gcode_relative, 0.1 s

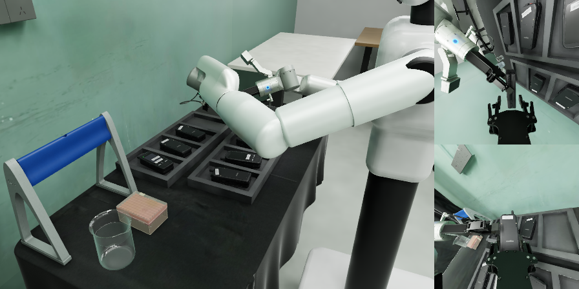R 565 -72 182, 78 54 -31, 33 -79 -52, 54. L 582 -33 212, 33 -79 -51, 19 59 -79, 52. Camera 46 928 650, 41 -76 -50, -88 -47 0

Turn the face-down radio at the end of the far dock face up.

T1 G91 G1 X0.0 Y0.0 Z0.0 A0.0 B0.0 C0.0 S41.2
T2 G91 G1 X0.8 Y-3.1 Z-1.9 A0.0 B0.0 C0.0 S51.7
